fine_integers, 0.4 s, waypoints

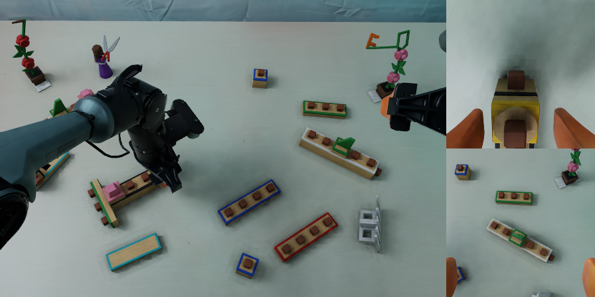R 271 -285 296, 59 4 -80, -5 -100 -8, 95. L 306 97 48, 0 -1 -100, -85 -53 1, 53. Camera -11 -3 706, 48 -3 -88, -2 -100 2
27150,-28503,29640,-29249,1105,-9611,9489,30638,9727,4754,27392,-15223,43,5301

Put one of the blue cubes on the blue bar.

27150,-21832,24037,-28717,2196,-5673,7944,30969,9588,10061,27316,-15511,704,5350
